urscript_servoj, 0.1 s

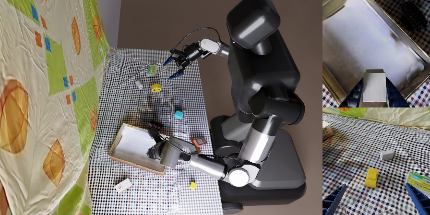R joints 19 -9 -27 -123 124 -59 44, 340 -324 140, 78 20 -59, 27 -96 3, 101. L joints -24 35 -14 -93 -121 -74 -49, 421 166 99, 27 -45 -85, -87 -50 -1, 31. Camera 413 694 1259, -2 -56 -83, -100 3 0
servoj([0.3392, -0.1535, -0.4741, -2.1500, 2.1683, -1.0222, 0.7593]) # right
rq_move(0) # right
servoj([-0.4254, 0.6161, -0.2422, -1.6288, -2.1203, -1.2990, -0.8562]) # left
rq_move(176) # left

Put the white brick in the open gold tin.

servoj([-0.4199, 0.6002, -0.2550, -1.5867, -2.1298, -1.2697, -0.8274]) # left
rq_move(255) # left
